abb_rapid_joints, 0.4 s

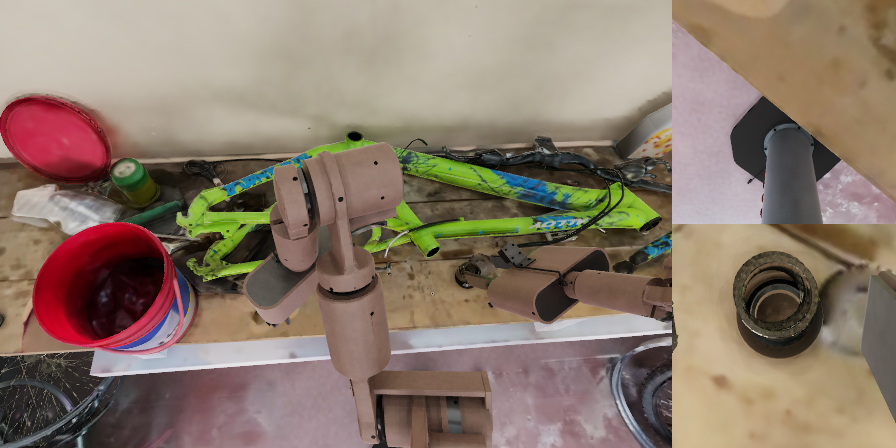R joints -34 107 24 -66 26 81 40, 476 83 84, 44 24 -86, 49 -87 1, 58. L joints -129 -106 85 -103 25 138 -29, 431 420 132, 2 1 -100, 67 -74 0, 81. Camera 257 399 734, 45 -6 -89, -7 -100 3
T_ROB_R: MoveAbsJ [-33.6,106.8,24.4,-66.0,25.5,80.5,40.2], vmax, fine, tool0;
T_ROB_R: g_MoveTo 58.0;
T_ROB_L: MoveAbsJ [-128.7,-106.4,84.9,-102.8,24.9,137.9,-28.6], vmax, fine, tool0;
T_ROB_L: g_MoveTo 81.3;

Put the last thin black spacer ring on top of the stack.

T_ROB_R: MoveAbsJ [-33.1,106.6,24.4,-67.5,25.9,81.9,40.7], vmax, fine, tool0;
T_ROB_R: g_MoveTo 58.8;
T_ROB_L: g_MoveTo 81.2;
